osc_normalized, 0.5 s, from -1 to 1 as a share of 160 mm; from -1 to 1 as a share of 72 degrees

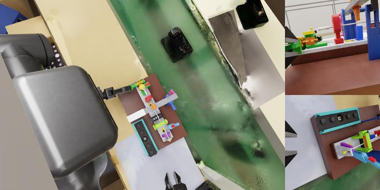R 199 -328 149, 20 55 -81, 94 -34 0, 25. L 215 137 95, 96 -16 -22, -19 18 -97, 17. Camera 192 -67 973, 8 16 -98, 88 -48 0

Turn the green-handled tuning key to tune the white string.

[0.000, 0.000, 0.000, 0.000, 0.000, 0.000, 0.54, 0.002, -0.001, -0.003, -0.616, 0.105, 0.138, 0.23]
